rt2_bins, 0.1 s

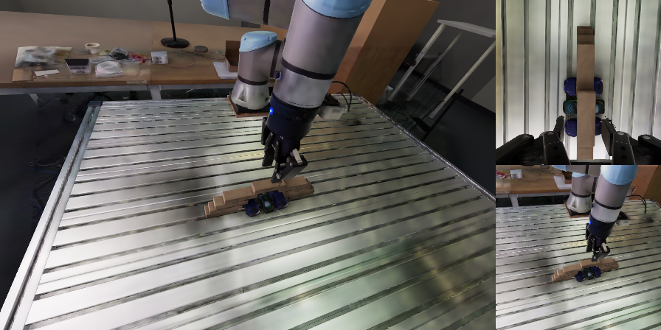R 445 -102 113, -1 -1 -100, 100 2 -1, 45. Camera 688 -270 415, -64 29 -72, 29 95 12

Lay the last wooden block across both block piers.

0 124 128 140 128 128 128 125
